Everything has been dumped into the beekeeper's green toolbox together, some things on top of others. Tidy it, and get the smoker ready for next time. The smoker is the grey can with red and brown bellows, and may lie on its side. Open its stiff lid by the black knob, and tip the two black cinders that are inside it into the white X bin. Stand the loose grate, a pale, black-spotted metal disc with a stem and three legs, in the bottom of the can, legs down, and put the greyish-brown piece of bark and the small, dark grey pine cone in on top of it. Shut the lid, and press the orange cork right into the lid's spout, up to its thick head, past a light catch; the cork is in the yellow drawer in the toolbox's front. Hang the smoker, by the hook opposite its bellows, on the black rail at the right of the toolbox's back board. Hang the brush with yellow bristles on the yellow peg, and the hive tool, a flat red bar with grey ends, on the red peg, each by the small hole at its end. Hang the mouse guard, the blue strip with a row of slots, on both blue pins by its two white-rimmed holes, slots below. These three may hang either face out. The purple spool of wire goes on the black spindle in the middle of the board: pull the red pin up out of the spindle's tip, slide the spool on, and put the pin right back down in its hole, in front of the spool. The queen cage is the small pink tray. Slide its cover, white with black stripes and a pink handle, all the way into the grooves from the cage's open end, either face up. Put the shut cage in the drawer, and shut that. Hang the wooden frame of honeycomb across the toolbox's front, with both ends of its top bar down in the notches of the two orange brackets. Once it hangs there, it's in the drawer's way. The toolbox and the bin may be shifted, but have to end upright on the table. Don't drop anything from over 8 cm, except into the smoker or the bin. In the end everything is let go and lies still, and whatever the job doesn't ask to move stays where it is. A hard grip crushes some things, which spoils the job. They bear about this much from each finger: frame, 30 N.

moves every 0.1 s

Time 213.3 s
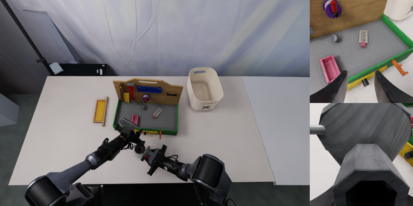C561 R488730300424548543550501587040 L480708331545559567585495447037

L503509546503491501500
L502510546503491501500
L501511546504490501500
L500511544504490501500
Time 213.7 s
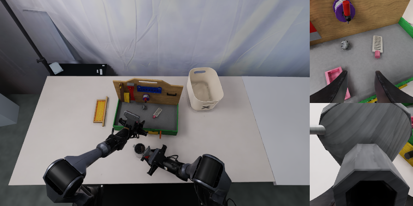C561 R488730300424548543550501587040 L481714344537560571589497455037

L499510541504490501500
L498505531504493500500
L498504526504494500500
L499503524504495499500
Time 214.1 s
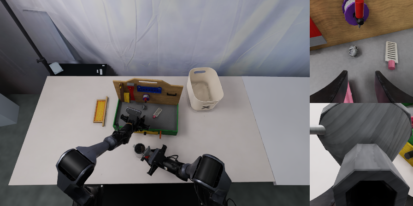C561 R488730300424548543550501587040 L481719352531559574592499462037

L500503522503496499500
L499502520503496499500
L499500517503496499500
L499499516503497500500
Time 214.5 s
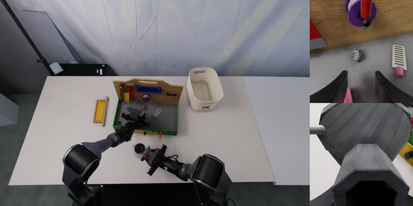C561 R488730300424548543550501587040 L481721357529559576594500465037

L499498513503497500500
L499497513503498499500
L500498513502498499500
L501499514
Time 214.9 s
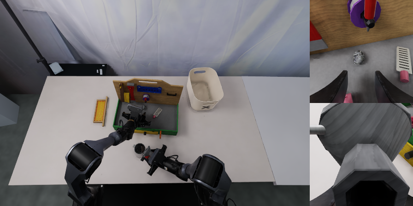C561 R488730300424548543550501587040 L481723359527559576594501466037

L500497511
L499496508
L499496506
L499496506
L499495506
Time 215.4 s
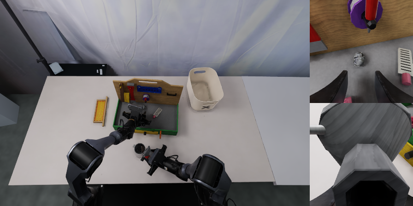C561 R488730300424548543550501587040 L481723360527559576594501466037

L499495506
L499496505
L500497503
L500498502
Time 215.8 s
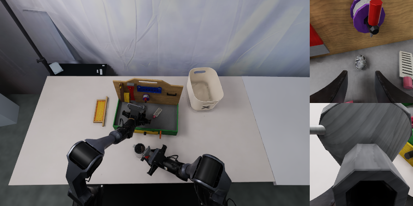C561 R488730300424548543550501587040 L481722361527558577594500467037

hold
hold
hold
hold
L501500500501498500500
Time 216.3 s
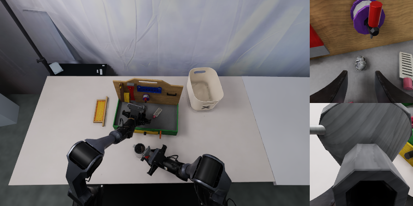C561 R488730300424548543550501587040 L481722361527557577594500467037

L502500500501497500500
L502503503500495500500
L504506506499494500500
L505510510499495500500
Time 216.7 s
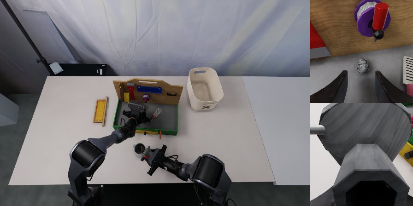C561 R488730300424548543550501587040 L481723364522557579596500473037

L505511512
L505510511
L505509509
L505507508
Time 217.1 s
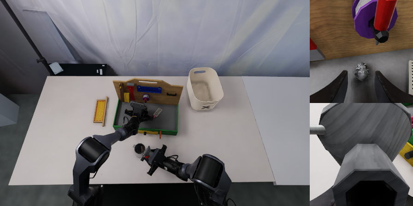C561 R488730300424548543550501587040 L483726367521557579597500475037

L504506507
L503506507
L502505506
L503505505
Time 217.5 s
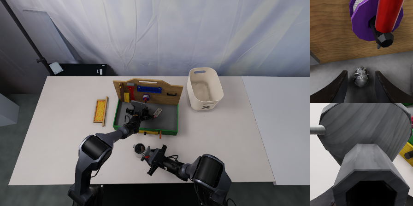C561 R488730300424548543550501587040 L483728370521557580597500475037

L503505505
L502504503
L501503501
hold
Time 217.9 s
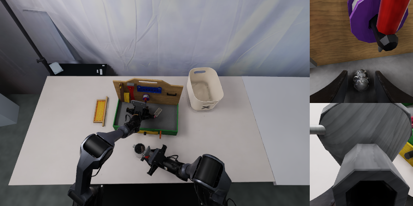C561 R488730300424548543550501587040 L484729371521557580597501475038

hold
hold
L501501499499501500495
L501501499499501500495
L501501499499500500492
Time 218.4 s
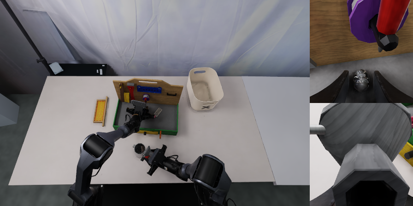C561 R488730300424548543550501587040 L484729371521557580597501474033

L501501499499500500492
L500500499500500500492
L500500499500500500492
L500500499500500500492
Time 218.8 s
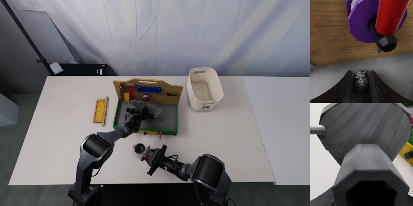C561 R488730300424548543550501587040 L484729371521557579597500474023

L500500499500500500492
L500500499500500500492
L500500499500500500495
L500500499500500500495
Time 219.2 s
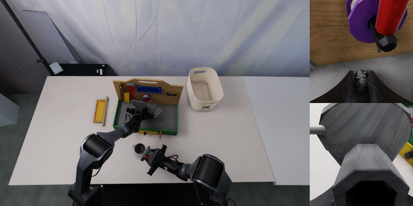C561 R488730300424548543550501587040 L484729371521557579597500474021

L499500500500500500506
L499500500
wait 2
L498497498
L497492497
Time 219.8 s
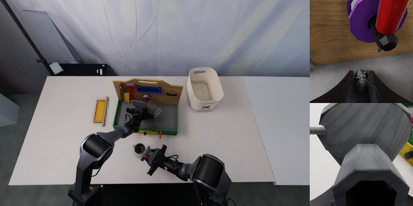C561 R488730300424548543550501587040 L484729371521557579597500474021

L493482494
L489472492
L488467484499501501500
L489467478498502501500
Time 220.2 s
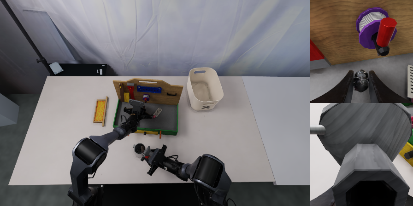C561 R488730300424548543550501587040 L481721367521558579596500473021

L495473468496504501500
L500480462495506501500
L504485461495507501500
L507486460496509501500
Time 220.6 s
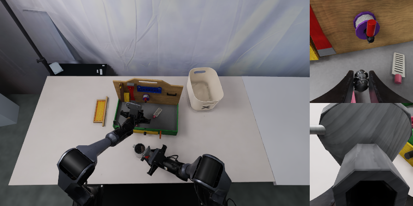C561 R488730300424548543550501587040 L480714356525561575595500469021

L508485459497510500500
L509484458498510499500
L508488471498507499500
L507488471499508499500
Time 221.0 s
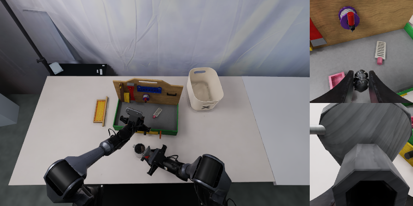C561 R488730300424548543550501587040 L482709344531563571592499461021

L507486467500510499500
L508483460501512498500
L507487471501509499500
L505489470502509499500
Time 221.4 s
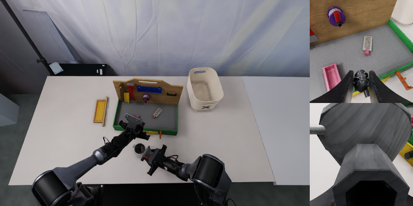C561 R488730300424548543550501587040 L483704334539562569588499452021

L503488466503510499500
L502487459504512499500
L500491457505513499500
L497496457506513501500
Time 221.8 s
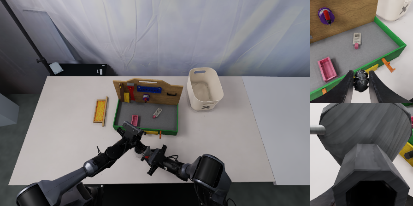C561 R488730300424548543550501587040 L483701321546559567582501442021

L497499468505510500500
L498505474504508500500
L497510477504506500500
L499515480502506499500
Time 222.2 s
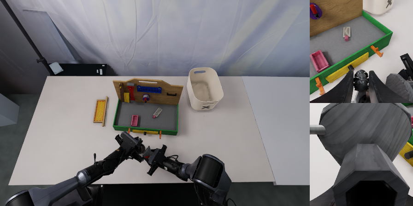C561 R488730300424548543550501587040 L481705311552557564576504435021

L501515484501505499500
L504512488500504498500
L504507493500503499500
L503507496
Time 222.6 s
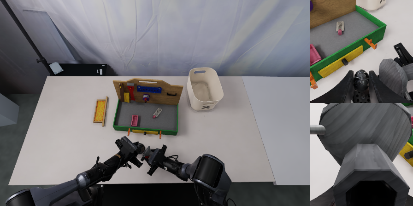C561 R488730300424548543550501587040 L482708307555557561573502432021

L503508497
L502509497499501500500
L502509498
L502509498
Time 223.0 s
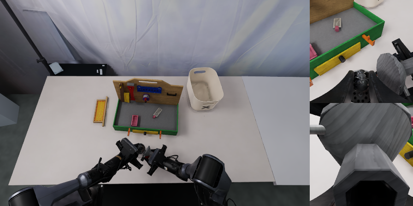C561 R488730300424548543550501587040 L482711305556557560573501431021

L502509499
L502508500
L502505500
L502502500
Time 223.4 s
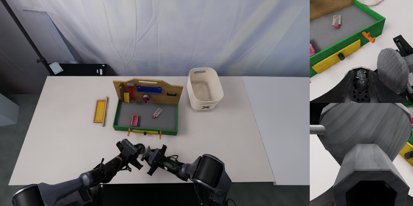C561 R488730300424548543550501587040 L482713305556558560573501431021

hold
hold
hold
hold
hold
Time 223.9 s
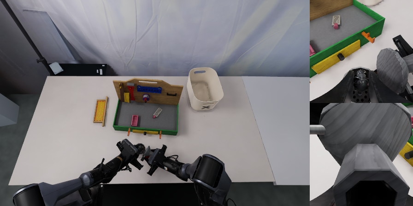C561 R488730300424548543550501587040 L482714305556557560573501431021

hold
hold
hold
L500505502
L500510503
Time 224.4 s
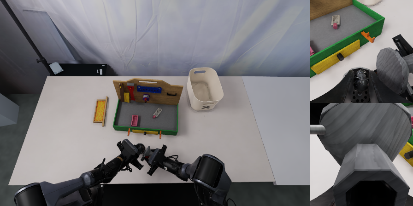C561 R488730300424548543550501587040 L483715305556557560572502431021

L500508503500501500514
L499504502500500500508
L499501502
L498500502
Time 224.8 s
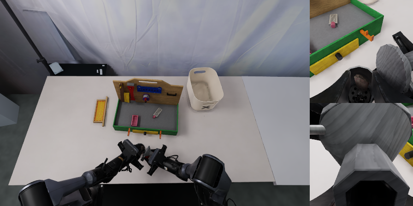C561 R488730300424548543550501587040 L483716305557557559571502430030

L498500502
L498500501
L498500501
hold
L497496500
L496492499
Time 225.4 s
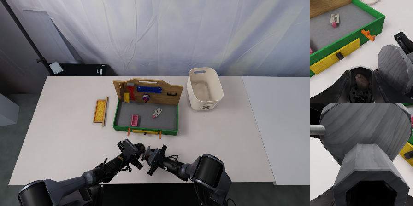C561 R488730300424548543550501587040 L482716306556557560572502430030

L494481496500501499500
L493472493500502498500
L493468491498503497504
L494467490496503497500
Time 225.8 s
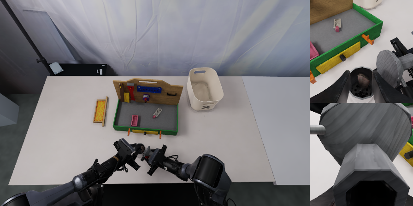C561 R488730300424548543550501587040 L479708304558557558571499430031

L495474491490502497500
L496482491486501498500
L497487490481499499500
L498489490479498498500
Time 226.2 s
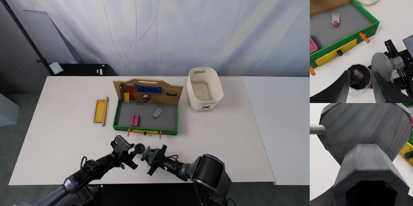C561 R488730300424548543550501587040 L477703301558564549572487432032

L498488489477497498500
L498488488478498499500
L499488487477498498500
L499490486476499498500
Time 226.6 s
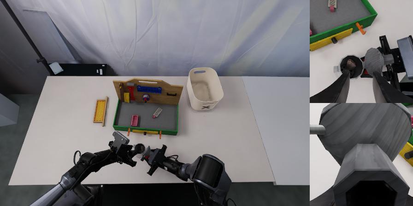C561 R488730300424548543550501587040 L476699299558574535574470440032

L500493485475500497500
L501495483475501497500
L502497483476503495500
L502498483477504494500
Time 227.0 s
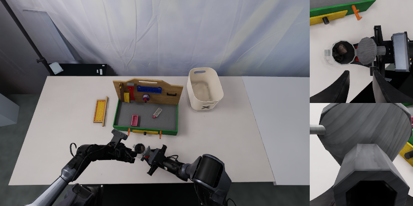C561 R488730300424548543550501587040 L475699295561578515574452453032

L504498483478505492500
L505498483479506491500
L508499486484506491500
L509500489489505492500
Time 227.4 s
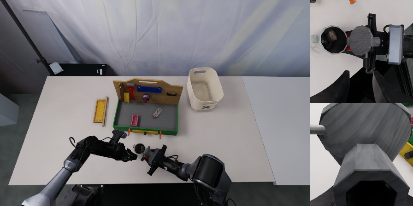C561 R488730300424548543550501587040 L476699291567574497568437462032

L509501492492504494500
L507502492494503495500
L507503493496503497500
L507503493497503498500
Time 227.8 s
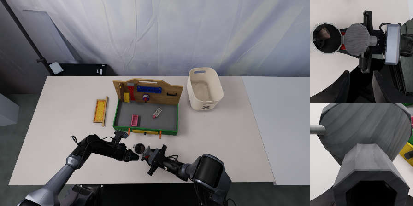C561 R488730300424548543550501587040 L478701291570571493565432465032

L507503494497503498500
L506502495498502498500
L505501496
L503500496
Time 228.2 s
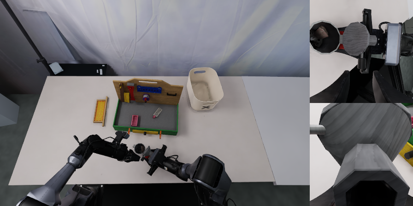C561 R488730300424548543550501587040 L479702290571570492564431466032

L503499496
L503499496
L503499497
L502499497
L501499498
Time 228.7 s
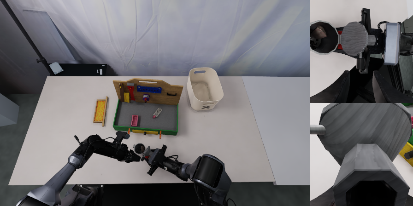C561 R488730300424548543550501587040 L480701290571570491563431466032

L501499498
L500500498
hold
hold
hold
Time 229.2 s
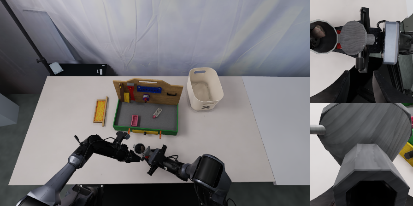C561 R488730300424548543550501587040 L480701289571569490563431465032

hold
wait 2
L504506501
L509511501500501501500
L508509502
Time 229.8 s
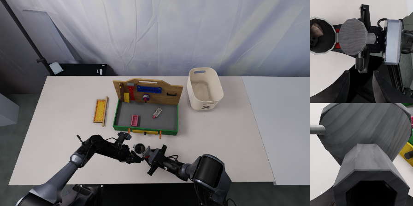C561 R488730300424548543550501587040 L481703289571569488563430465032

L508509503
L508509503
L508510502
L506507503
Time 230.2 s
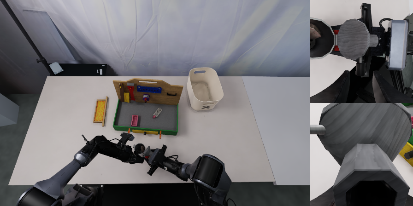C561 R488730300424548543550501587040 L484706289571570488563430465032

L505506502
L506506502
L506506502
L507506502
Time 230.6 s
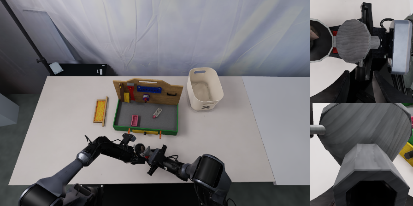C561 R488730300424548543550501587040 L486708289571570488563430465032

L506506502
L504504502
L502502502
L501501502
